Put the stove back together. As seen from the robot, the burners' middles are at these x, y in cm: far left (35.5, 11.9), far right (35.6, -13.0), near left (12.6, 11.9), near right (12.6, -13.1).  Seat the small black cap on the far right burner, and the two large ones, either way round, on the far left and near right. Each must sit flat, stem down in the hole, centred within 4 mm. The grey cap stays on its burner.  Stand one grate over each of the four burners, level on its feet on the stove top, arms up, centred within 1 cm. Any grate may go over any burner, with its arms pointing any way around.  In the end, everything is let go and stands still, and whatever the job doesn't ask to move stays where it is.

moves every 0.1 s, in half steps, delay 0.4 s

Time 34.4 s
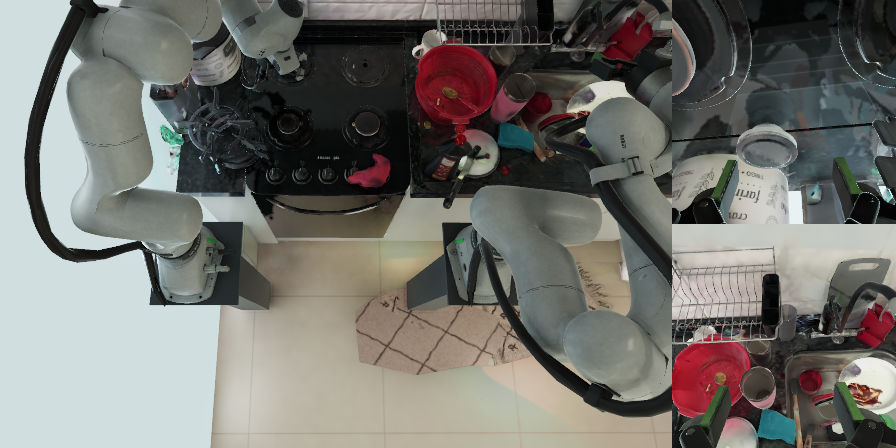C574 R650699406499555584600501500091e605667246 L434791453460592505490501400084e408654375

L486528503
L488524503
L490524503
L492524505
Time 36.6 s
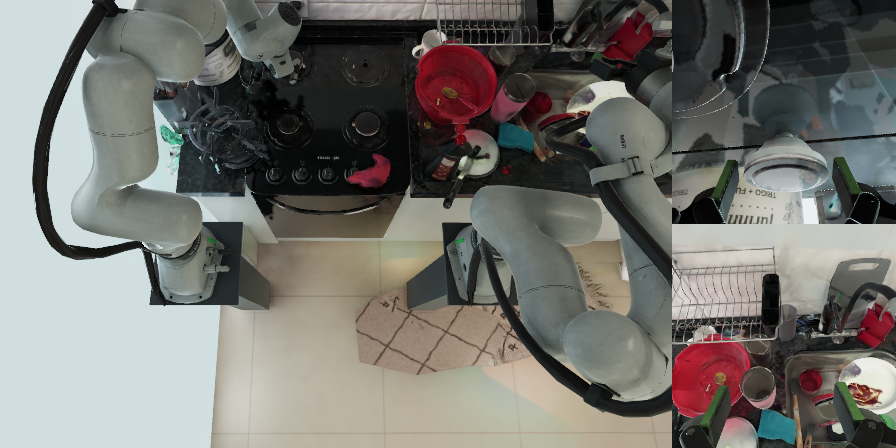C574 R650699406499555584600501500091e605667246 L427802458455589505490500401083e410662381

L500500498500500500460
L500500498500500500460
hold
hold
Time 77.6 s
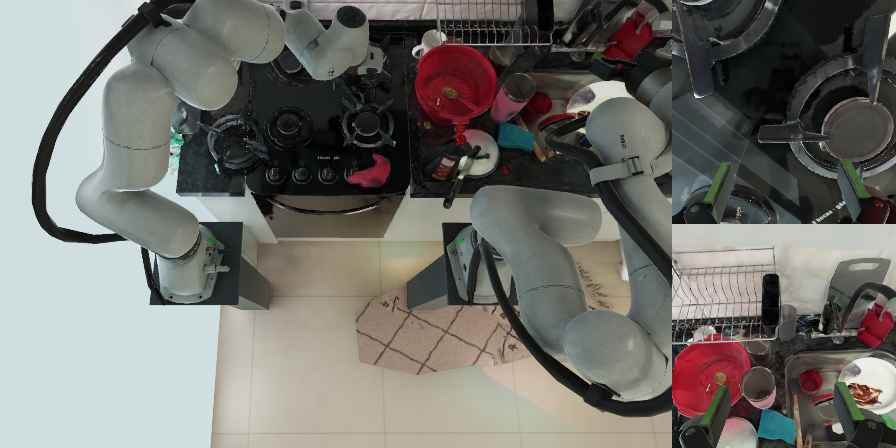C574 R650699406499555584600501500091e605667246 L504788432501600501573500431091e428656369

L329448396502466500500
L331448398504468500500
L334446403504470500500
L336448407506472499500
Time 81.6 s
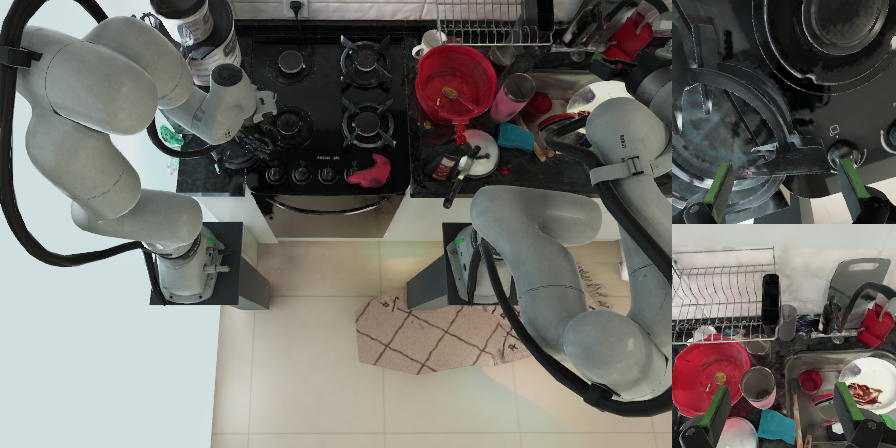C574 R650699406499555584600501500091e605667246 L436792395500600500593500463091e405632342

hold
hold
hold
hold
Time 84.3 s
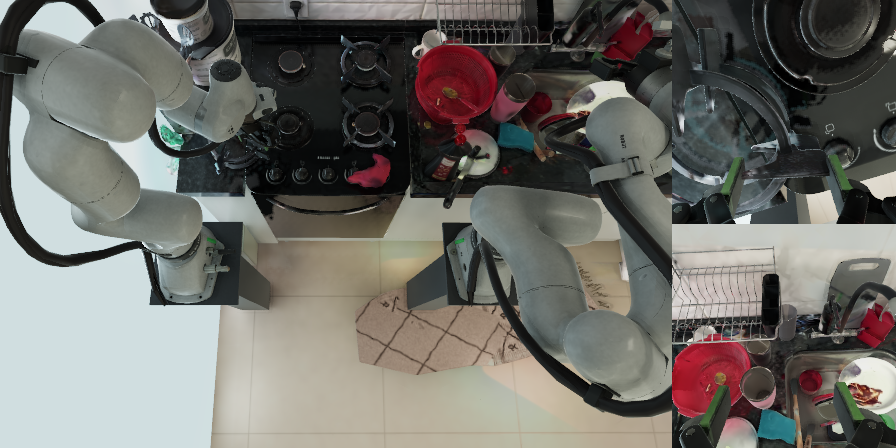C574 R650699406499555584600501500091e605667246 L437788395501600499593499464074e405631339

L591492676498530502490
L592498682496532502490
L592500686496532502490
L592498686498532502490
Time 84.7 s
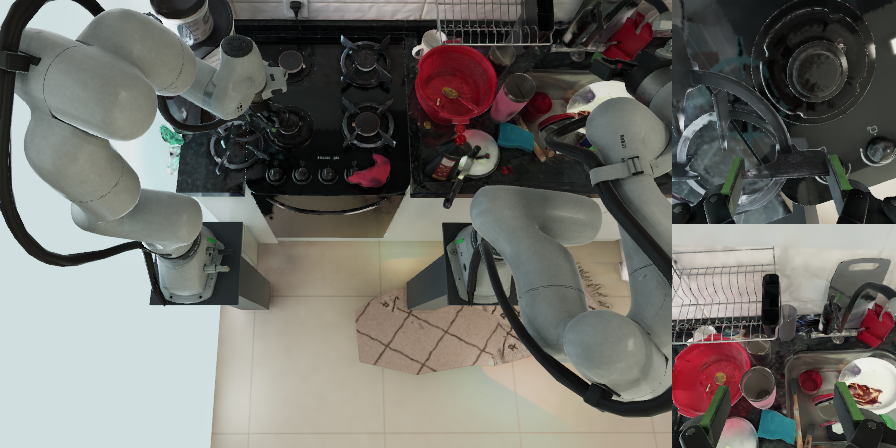C574 R650699406499555584600501500091e605667246 L445782410500600501589500455074e405632342

L594496684498530504490
L584502667500528504490
L575508650500528504490
L553536613500520504490
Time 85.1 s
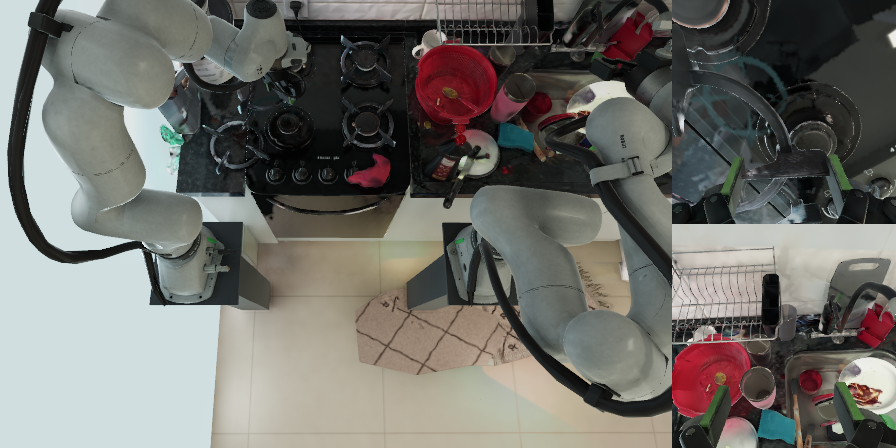C574 R650699406499555584600501500091e605667246 L458781433501600500582499442074e408640358

L534560581501512506490
L515568553501506506490
L507566535501504506490
L505548528503504506490
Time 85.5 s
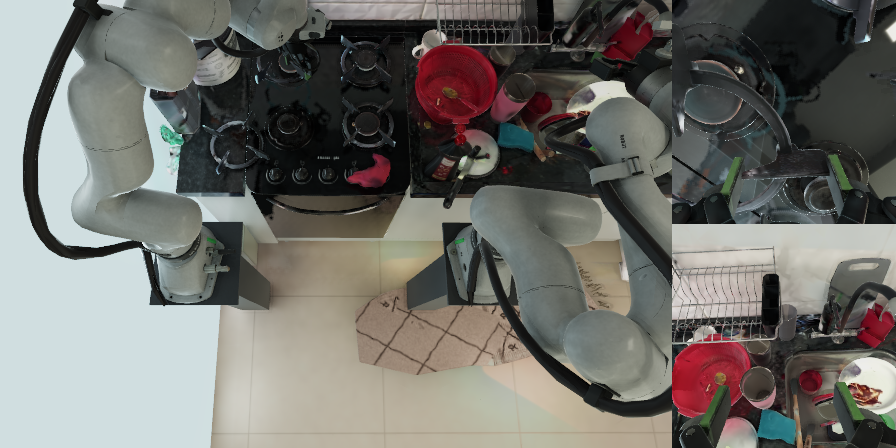C574 R650699406499555584600501500091e605667246 L470782454502600500573498432074e412652372

L503530528506504503490
L505510530508504503490
L505494528508502503490
L502490526506502503490
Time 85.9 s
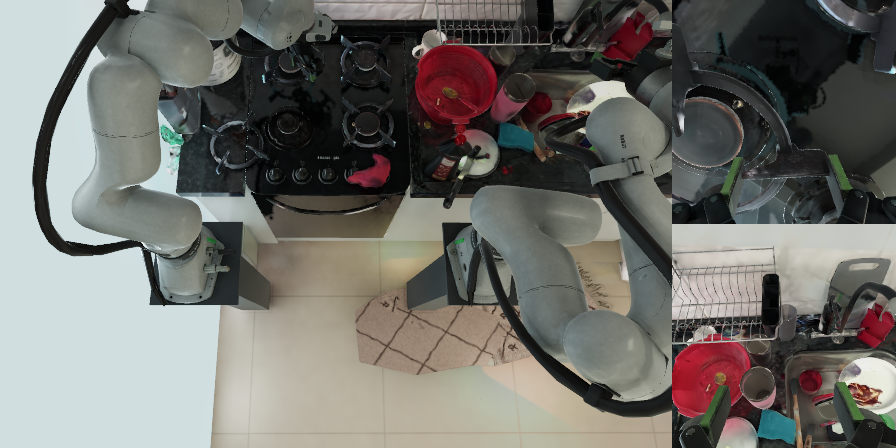C574 R650699406499555584600501500091e605667246 L473794459501600497572497430074e415662380

L502490524506502503490
L502490522506502503490
L502488522506502503490
L502488518
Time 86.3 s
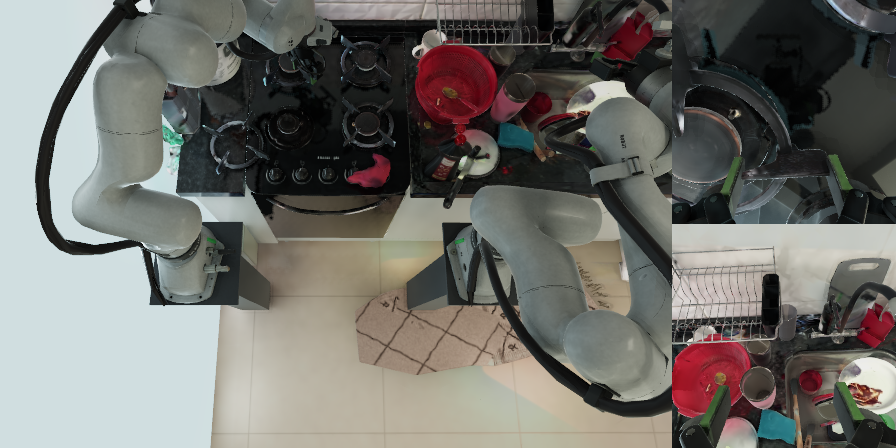C574 R650699406499555584600501500091e605667246 L473798460501600497571497430074e416665382

L501490512
L501494506
hold
hold
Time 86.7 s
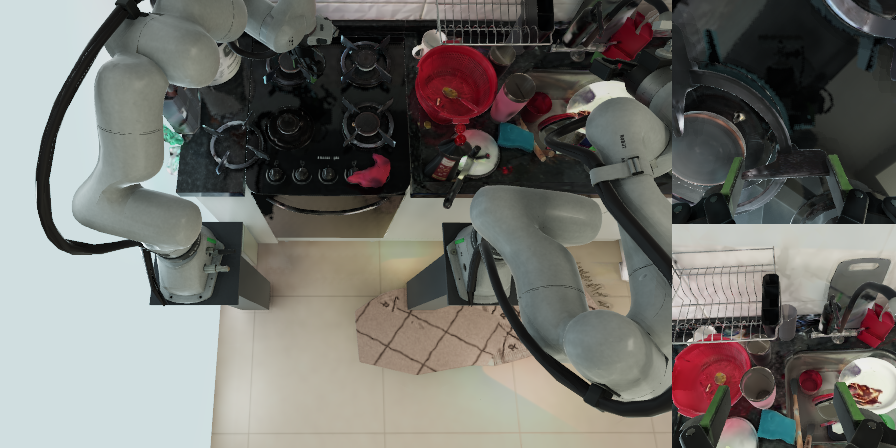C574 R650699406499555584600501500091e605667246 L473797461500600499571499429074e416665382

hold
hold
hold
hold
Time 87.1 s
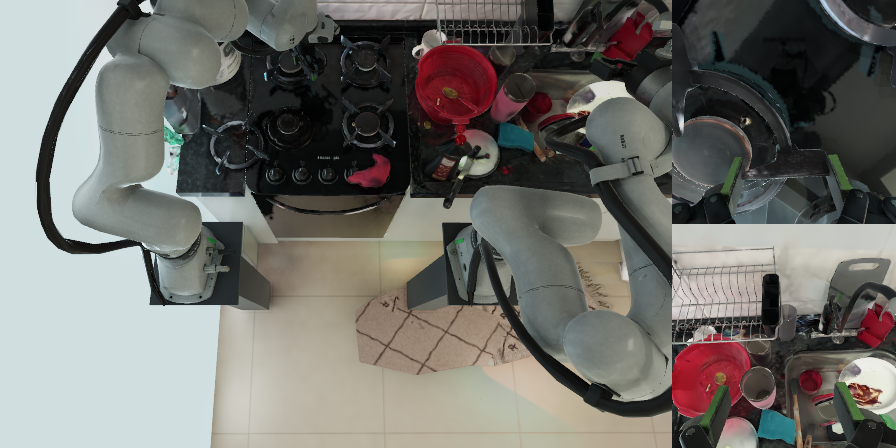C574 R650699406499555584600501500091e605667246 L473796463500600500570501429074e417666382

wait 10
L500504498
L502508500
L502512500
L504514500
L504516502
L504516504
L503512506
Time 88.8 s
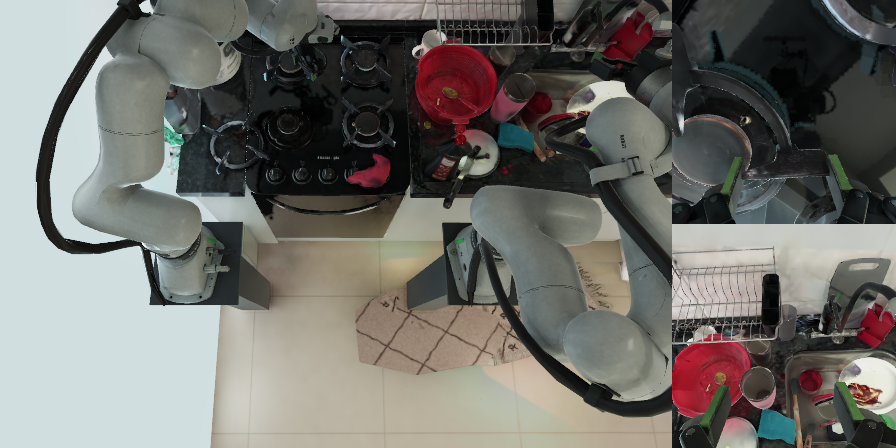C574 R650699406499555584600501500091e605667246 L473797462499600500571501429074e417666382

L503508508
L505504510
L505502512
L505502512
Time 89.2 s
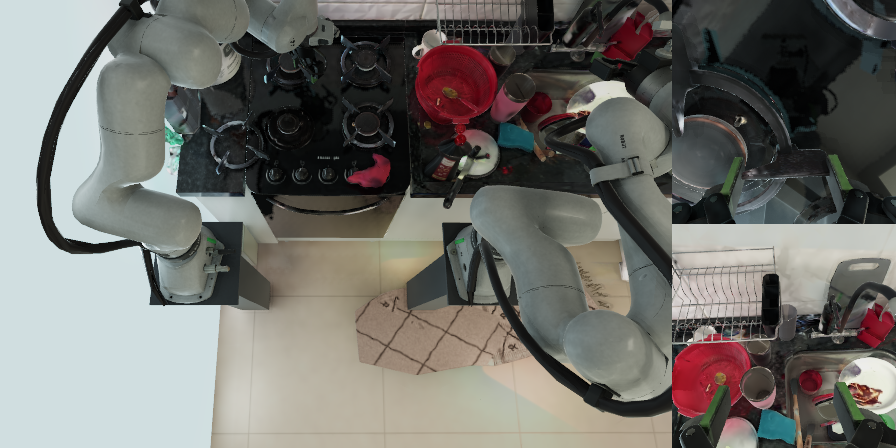C574 R650699406499555584600501500091e605667246 L473798461499600499570500429074e417666382

L505502512
L505502510
L505502510
L505504506
L502502504
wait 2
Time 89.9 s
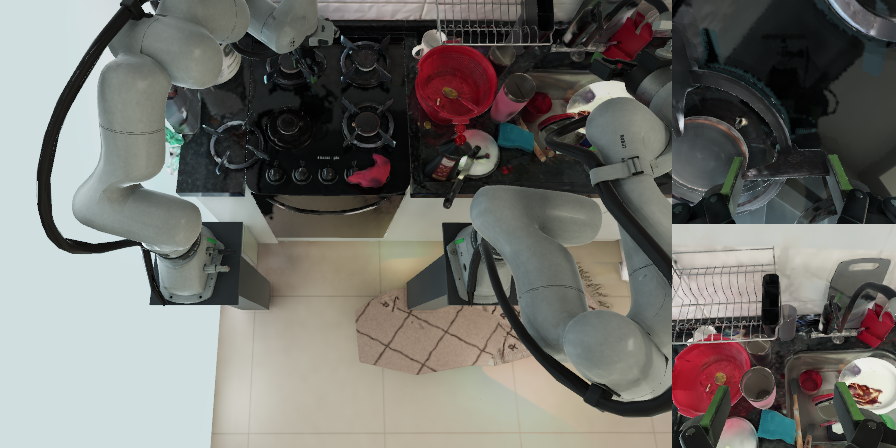C574 R650699406499555584600501500091e605667246 L473799462499600500571500429074e417667382

hold
hold
hold
L500500496
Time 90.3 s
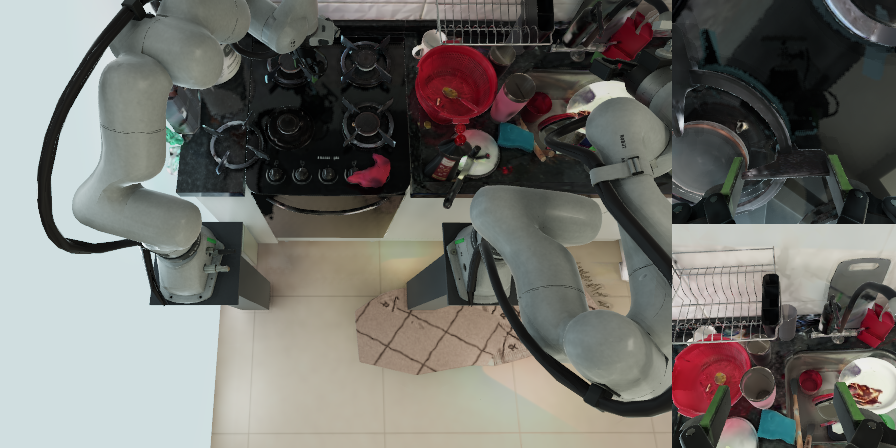C574 R650699406499555584600501500091e605667246 L474799463499600500571501429074e418667383

L500500496500500500517
L500500496500500500517
L500500496500500500517
L498500496500500500511
L497502492
L497502492
L497502492
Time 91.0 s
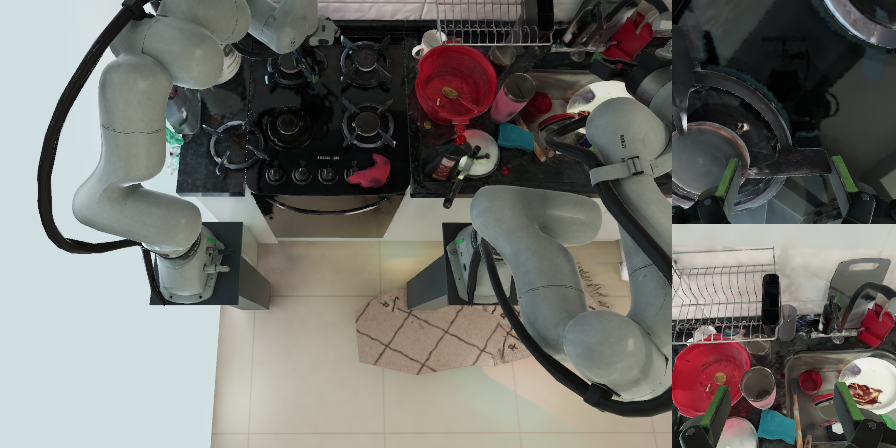C574 R650699406499555584600501500091e605667246 L474799463500600501571501429085e418667383

L495502492
L495502492
L495502492
L497500494
L498498496
L498474500
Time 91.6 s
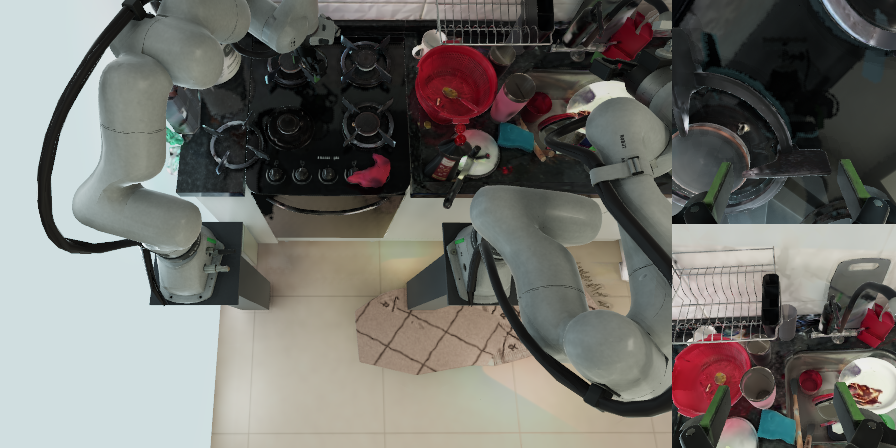C574 R650699406499555584600501500091e605667246 L474799463500600501571501429091e418667383

L498452500
L488426483498498500500
L478410460
L455424412490490503500
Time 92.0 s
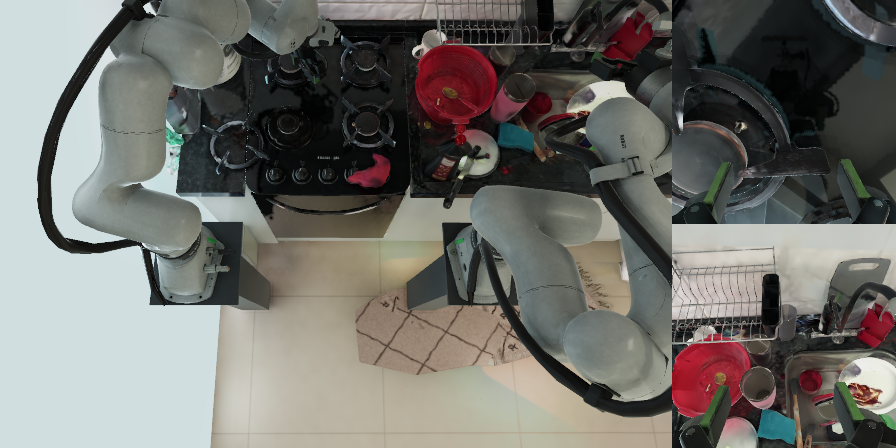C574 R650699406499555584600501500091e605667246 L474799462499600500570501429091e417667382

L438442373486484505500
L420460341484480506500
L415470325484480506500
L413470322486478505500
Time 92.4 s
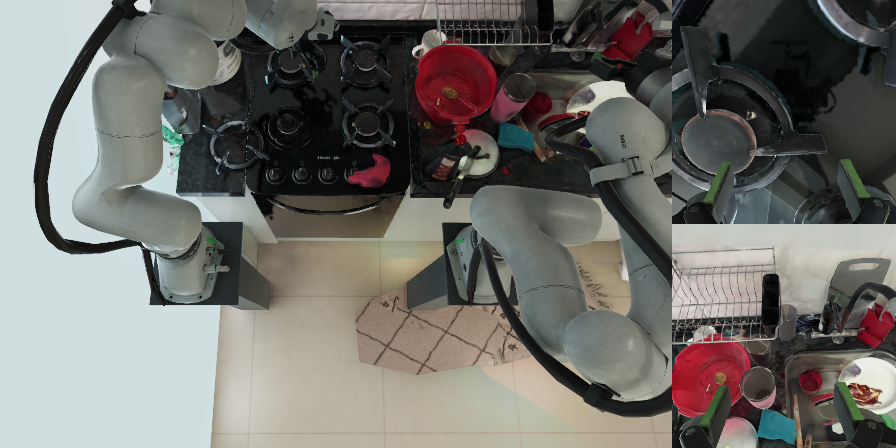C574 R650699406499555584600501500091e605667246 L473791462499600503571502430091e416661378

L415470323488478503500
L415468325490478503500
L417468329490478503500
L420466337492480503500
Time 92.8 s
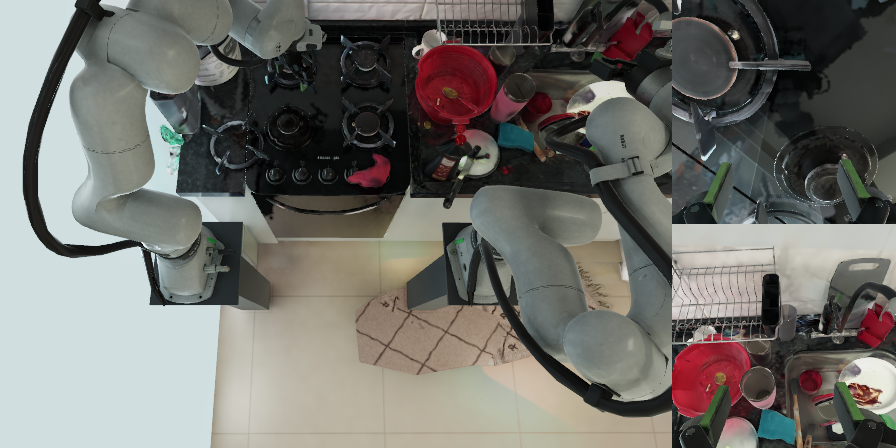C574 R650699406499555584600501500091e605667246 L462786443495600496577501436091e412648368

L425466344494480503500
L437478367496484502500
L447490389498486502500
L467510425500492500500
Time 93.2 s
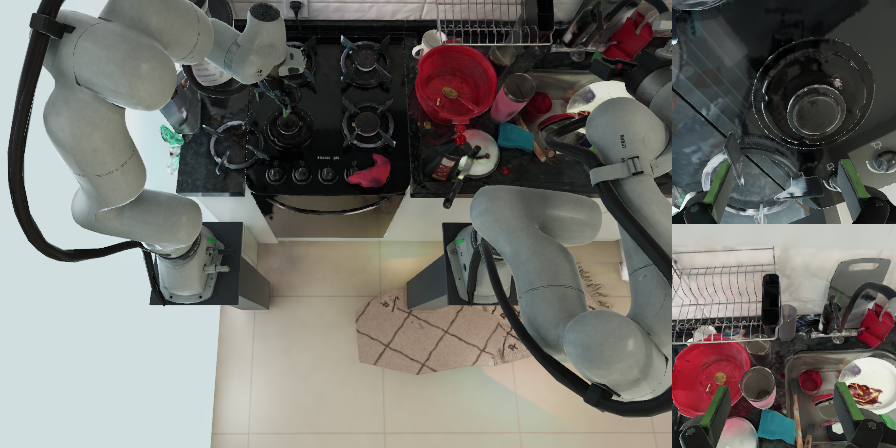C574 R650699406499555584600501500091e605667246 L449784418492599488584500445091e408637354

L484526455
L500522480
L510512497
L515504507
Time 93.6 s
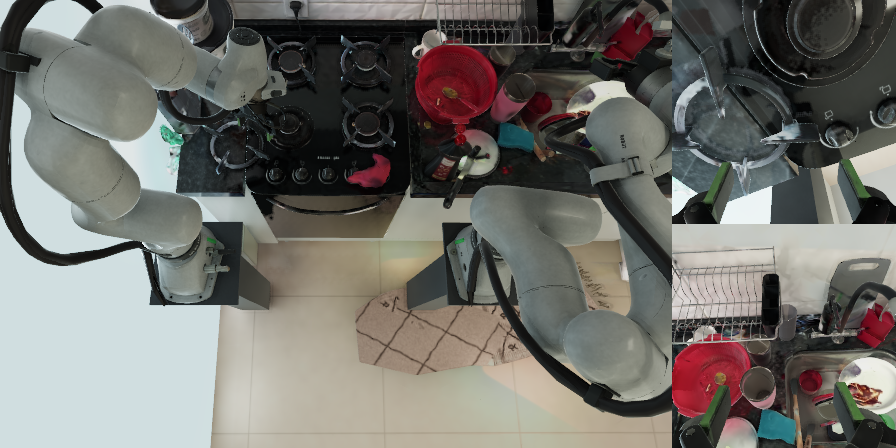C574 R650699406499555584600501500091e605667246 L437782398490598484588501453091e405631339

L517500512
L519500512
L519500510
L517500510
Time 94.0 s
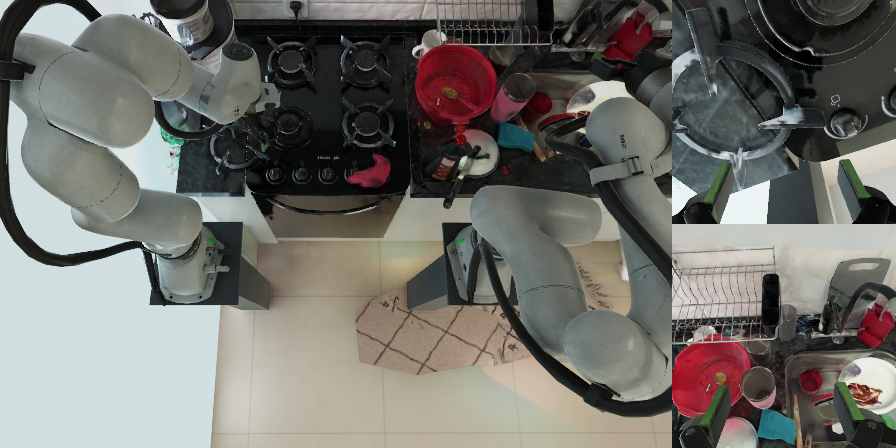C574 R650699406499555584600501500091e605667246 L434785392490598484589501454091e405630337

L515502509
L511502509
L507504505
L504504502
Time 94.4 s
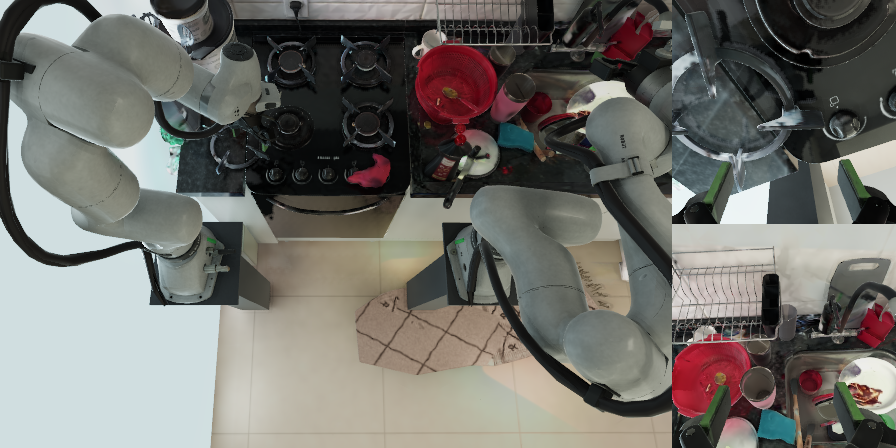C574 R650699406499555584600501500091e605667246 L435785393491598485589501454091e405630337

hold
hold
hold
hold
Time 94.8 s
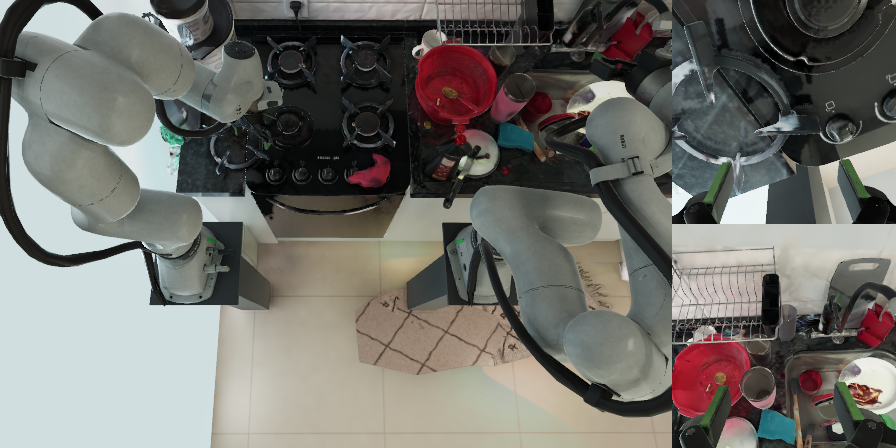C574 R650699406499555584600501500091e605667246 L436785394492599485589501454091e405631338

L498496498
L498496498
hold
L498496498
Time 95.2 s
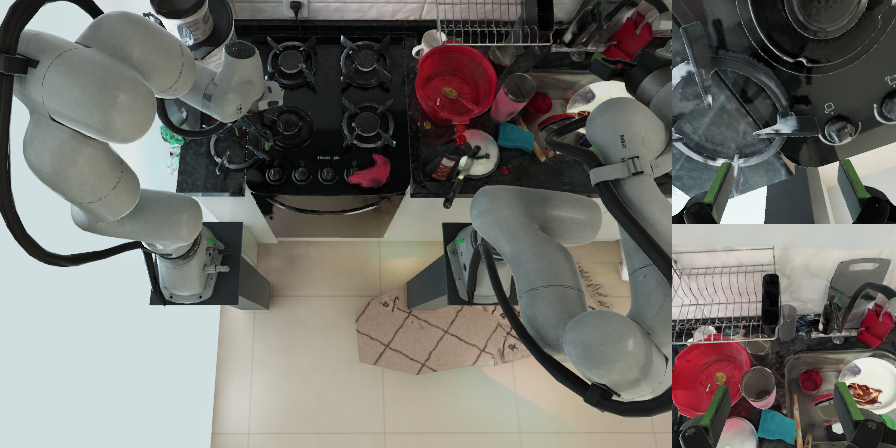C574 R650699406499555584600501500091e605667246 L437785394492598485589500454091e405631339

L498496498
L498496498
L498496498
L498496498
L498496498
L498498498
L496516498
L496534496500498500500
L496550496
L494564497500496500500
L494568499
L496566500
L498560500
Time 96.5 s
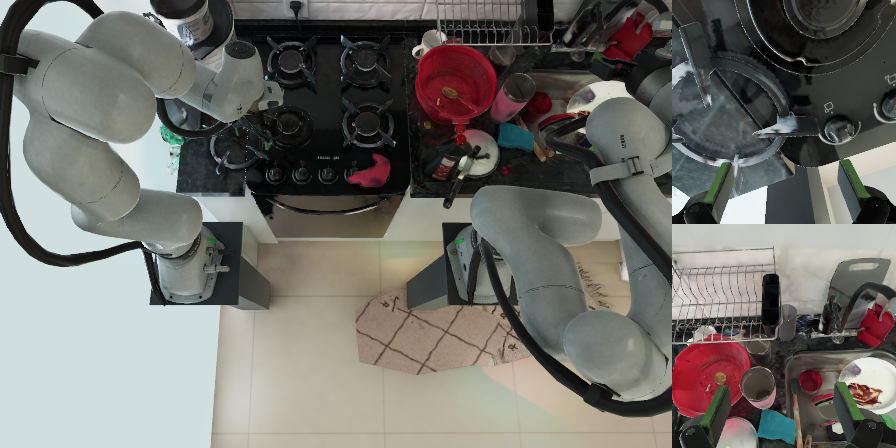C574 R650699406499555584600501500091e605667246 L437786394492598484589500454091e405631340

L500552502
L500546502
L502542504
L504534504
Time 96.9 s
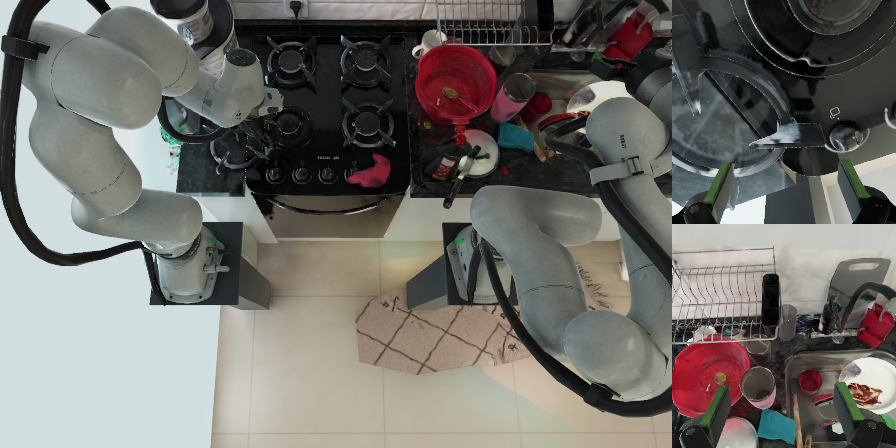C574 R650699406499555584600501500091e605667246 L436792392492598483589499454091e405633346

L505528506
L507522505
L507518507
L507518507
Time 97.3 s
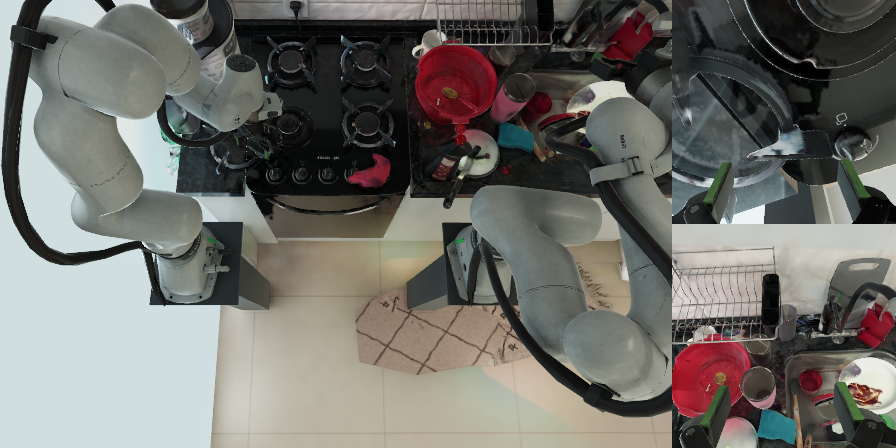C574 R650699406499555584600501500091e605667246 L435797392492598483589499454091e406635350

L507518507
L505516506
L504512504
L502506504
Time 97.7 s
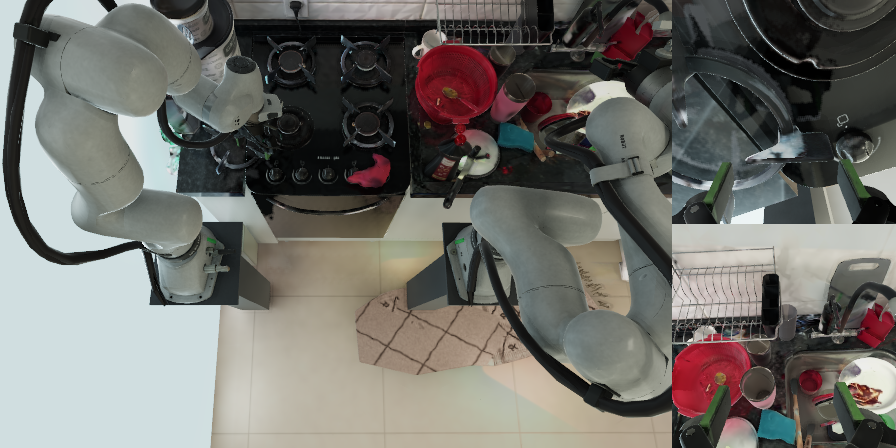C574 R650699406499555584600501500091e605667246 L435798392492598483589499455091e406636351

hold
hold
hold
hold
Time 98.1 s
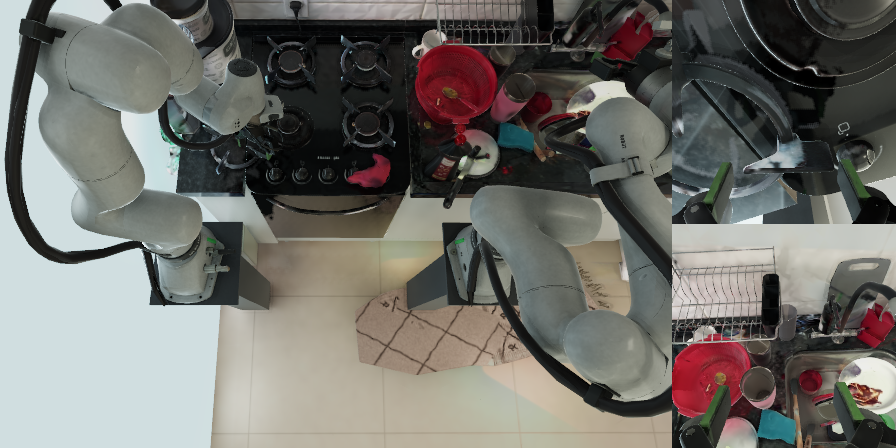C574 R650699406499555584600501500091e605667246 L436800392492598484589500455091e407637353

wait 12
L498500496
L498500496
L498500496
L498500496500500500460
L498500496500500500460
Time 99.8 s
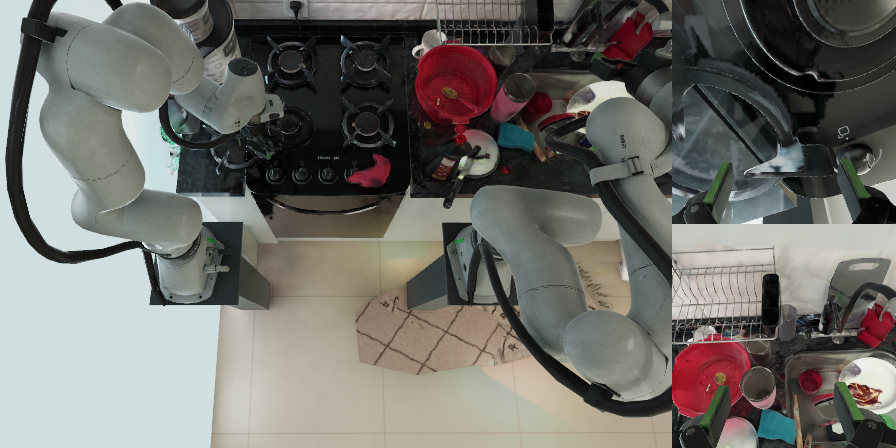C574 R650699406499555584600501500091e605667246 L436800393492599485590500455091e407637354

L498500496500500500460
L500500498500500500460
L500500500500500500460
L500500500500500500460
L500500500500500500460
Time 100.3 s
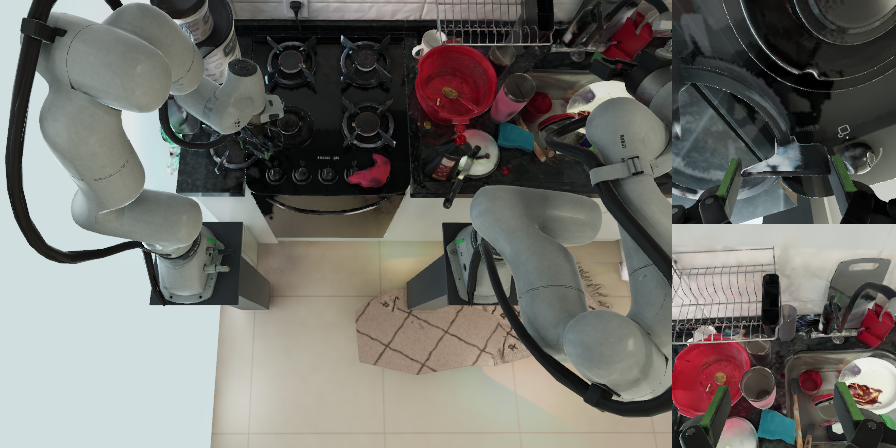C574 R650699406499555584600501500091e605667246 L436800393492598484589500455077e407637353

hold
hold
hold
hold
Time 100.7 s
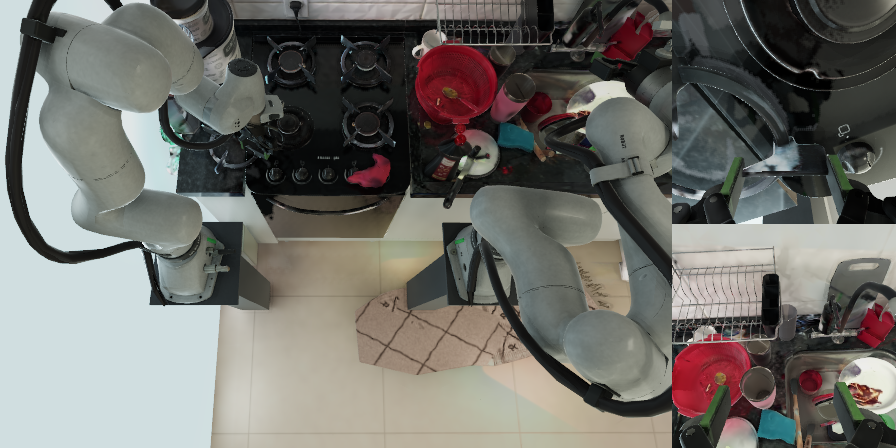C574 R650699406499555584600501500091e605667246 L436800393492598484589500455075e407637353

L500480500
L500460500
L504438502
L509418505
L529416513500508500490
L550422519500514500490
L587436532500524500490
L623448544498530500490
L650456554498536498490
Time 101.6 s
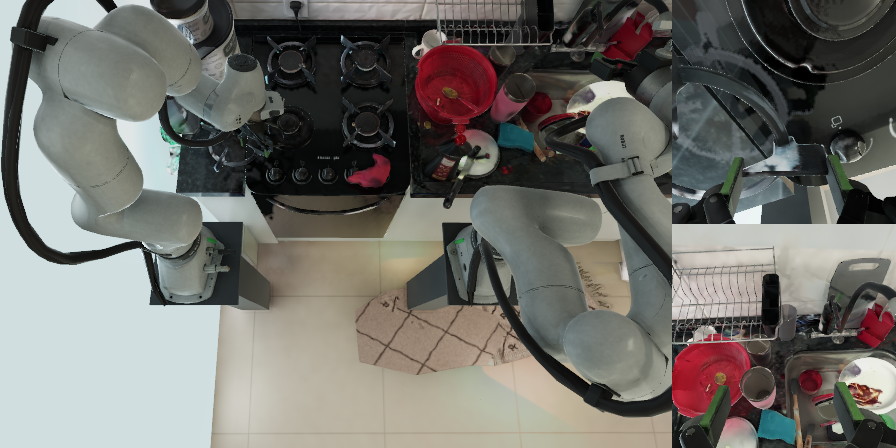C574 R650699406499555584600501500091e605667246 L437794393492598484590500455075e406634348

L665462561496538498490
L650484560496536498490
L634504555494532501490
L593544543492520501490
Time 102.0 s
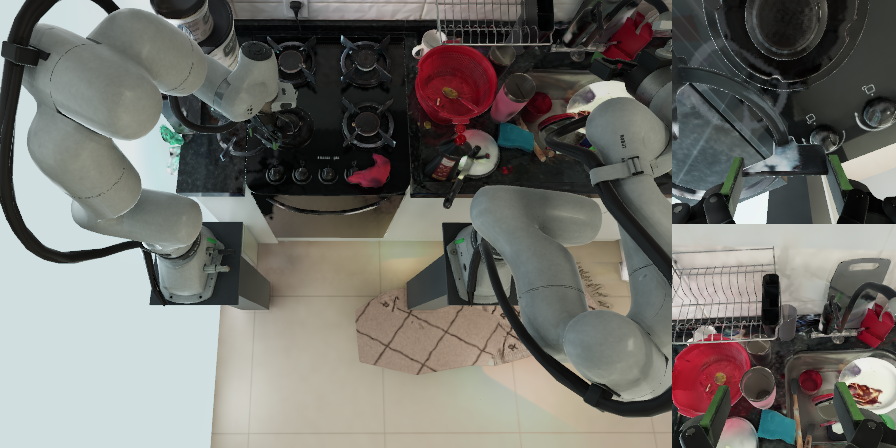C574 R650699406499555584600501500091e605667246 L447785396490599487584501446075e408632342

L559574532492510501490
L534584523492504501490
L520582522
L520566522
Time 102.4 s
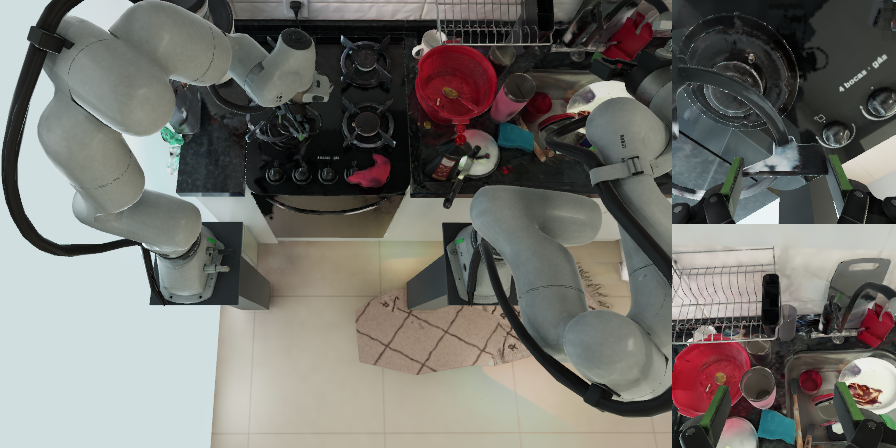C574 R650699406499555584600501500091e605667246 L467780402488599490573502432075e412635347

L520554524
L522534522
L522520522
L520510520
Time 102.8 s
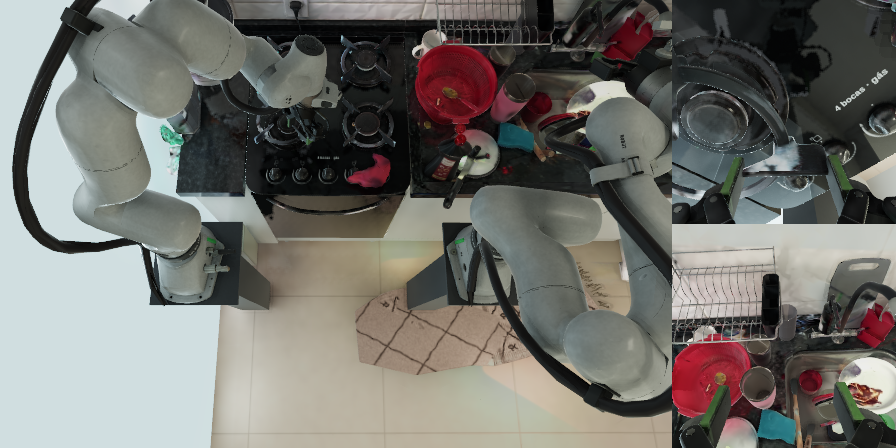C574 R650699406499555584600501500091e605667246 L470790402487598487570500428075e416641357

L518506520
L518506520
L516506521
L516508517
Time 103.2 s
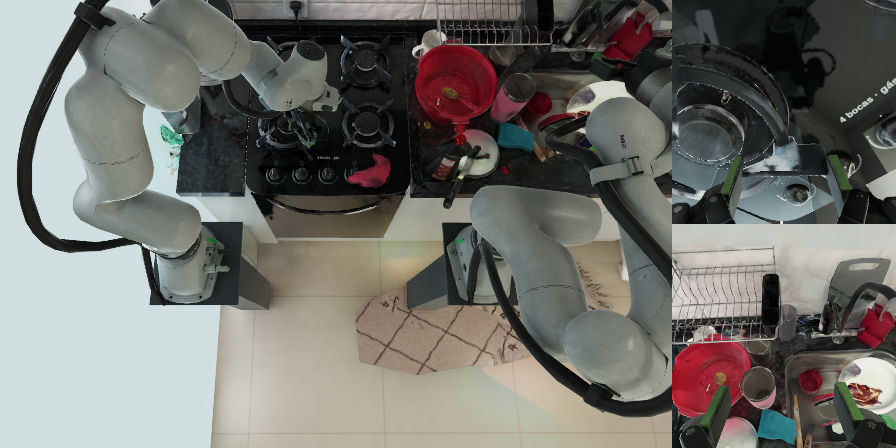C574 R650699406499555584600501500091e605667246 L470795403487598486570499428075e417644361

L511508511
L507506505
L502504502
hold
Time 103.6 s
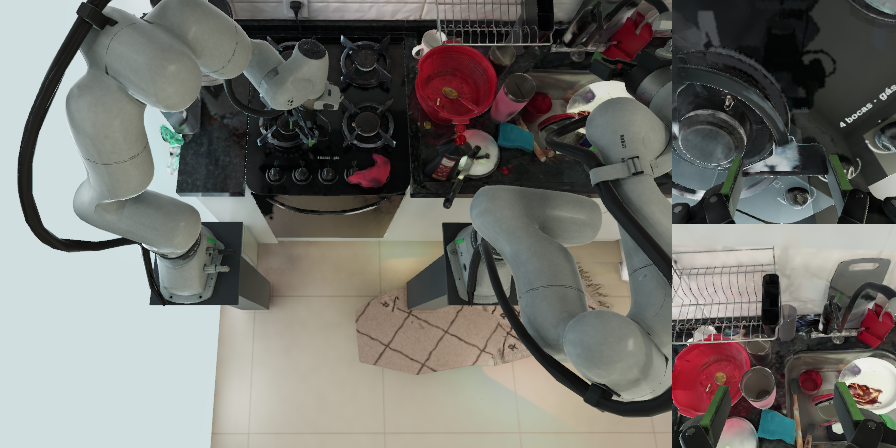C574 R650699406499555584600501500091e605667246 L472795404487598487570500429075e418645361

hold
L498496498
L498496498
L498496498
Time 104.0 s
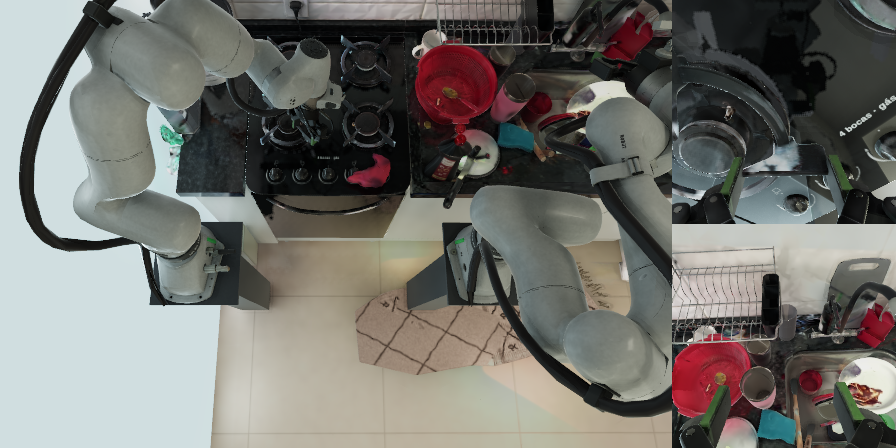C574 R650699406499555584600501500091e605667246 L473796405488598487571500429075e418646362

L498496498
L498496498
L498496498
L498496498
L498496498
L498496498
L498496498
L498496498
L498498498
L498498496
L498500496
L498500496
L499504494
L501508494
L502510496
L504514498
L504516500
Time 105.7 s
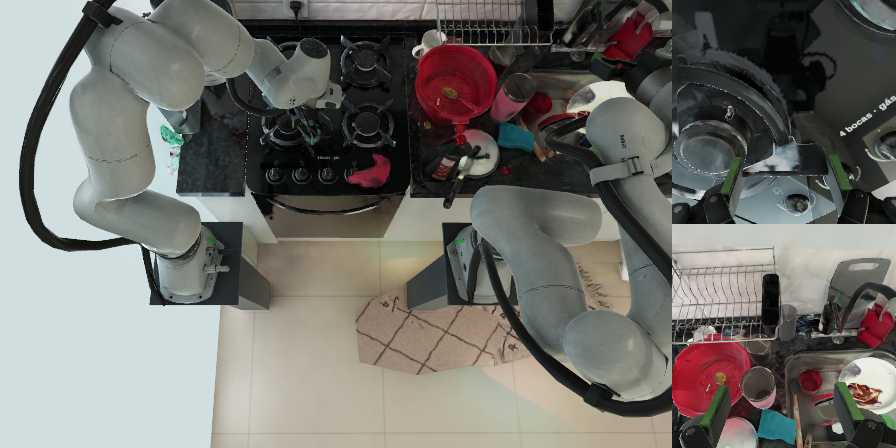C574 R650699406499555584600501500091e605667246 L473796405488598487571500429075e418646362

L504518502
L502518502
L502518504
L504516504
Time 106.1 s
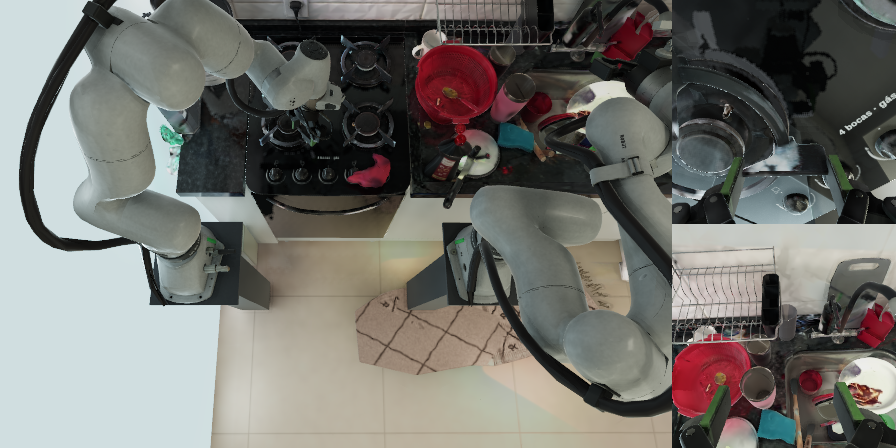C574 R650699406499555584600501500091e605667246 L473796404487598487570500429075e419646362

L504516504
L504516504
L504516504
L504514504
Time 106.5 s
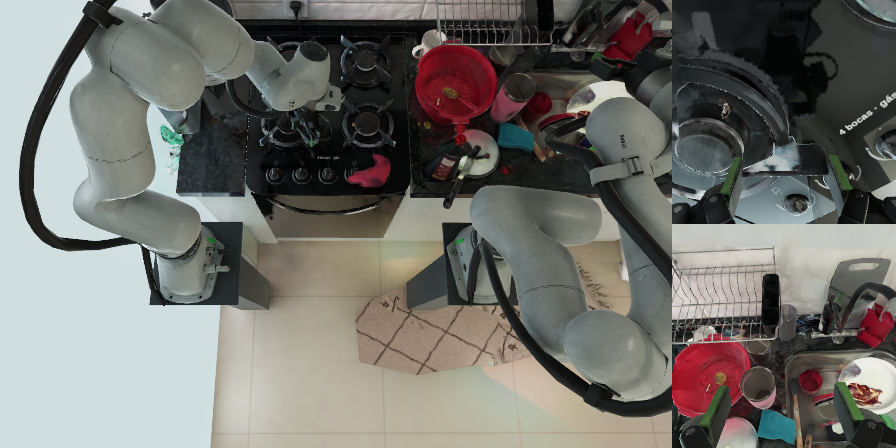C574 R650699406499555584600501500091e605667246 L473797404487598487570500429075e419646362

L504510504
L504506504
L507502505
L505498506
L505498506
hold
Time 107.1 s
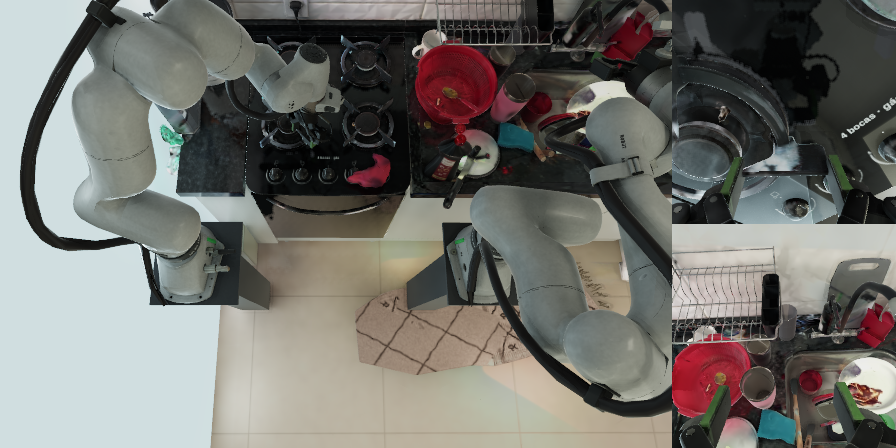C574 R650699406499555584600501500091e605667246 L472799404488598487570500429075e419647363

hold
hold
hold
hold
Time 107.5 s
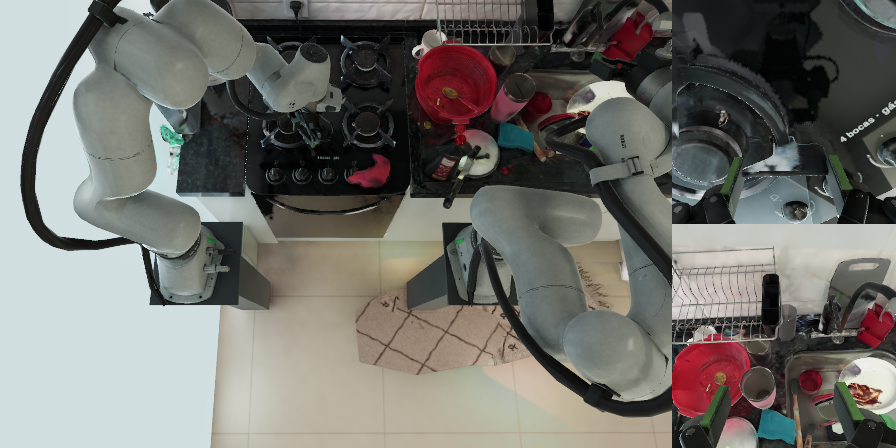C574 R650699406499555584600501500091e605667246 L473799405488598487571500429075e419647364

hold
L498498498
L498498498500500500517
L498498498500500500517
L498498498500500500517
L498498498500500500511
L495498494
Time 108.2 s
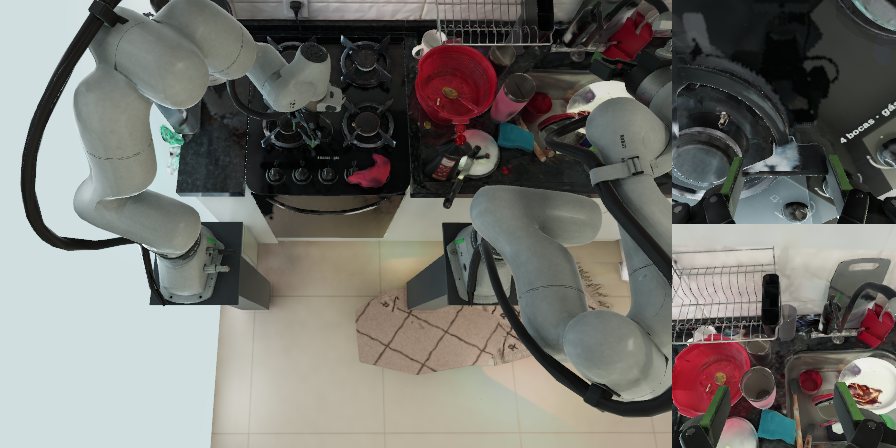C574 R650699406499555584600501500091e605667246 L473799405488598487571500429075e419647364

L495500494
L495500494
L495500494
L495498494
